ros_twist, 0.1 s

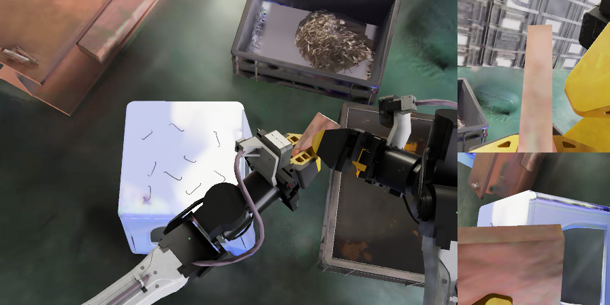R 288 -139 354, 52 72 -47, 13 -60 -79, 94. L 290 -99 349, 66 -75 5, -72 -62 29, 14. Camera 9 5 1102, 34 3 -94, 1 -100 -3

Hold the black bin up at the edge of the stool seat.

right_twist: {linear: {x: -0.051, y: -0.101, z: 0.012}, angular: {x: -0.29, y: -0.05, z: -0.16}}
right_gripper: {position: 0.090}
left_twist: {linear: {x: 0.010, y: 0.013, z: 0.004}, angular: {x: 0.02, y: 0.00, z: 0.02}}
left_gripper: {position: 0.001}
